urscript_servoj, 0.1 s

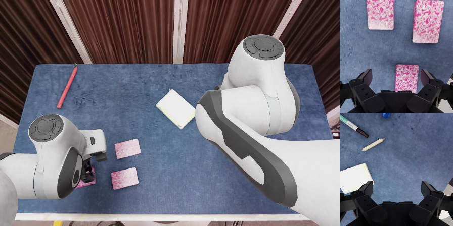R joints 8 -8 3 -140 0 132 29, 456 -164 217, -1 -1 -100, -89 -45 2, 85. L joints 6 -4 -5 -164 2 160 29, 355 261 79, 0 2 -100, -96 -27 0, 84. Camera 181 -1 884, 40 0 -91, 1 -100 1
servoj([0.1426, -0.1324, 0.0504, -2.4408, 0.0018, 2.2954, 0.5040]) # right
rq_move(0) # right
servoj([0.1068, -0.0709, -0.0800, -2.8675, 0.0277, 2.7966, 0.5067]) # left
rq_move(2) # left

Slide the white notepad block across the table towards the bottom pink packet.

servoj([0.1618, 0.0522, 0.0680, -2.3022, -0.0111, 2.3422, 0.4354]) # right
servoj([0.1314, -0.1818, -0.0213, -2.9504, -0.0064, 2.7697, 0.6317]) # left
rq_move(1) # left
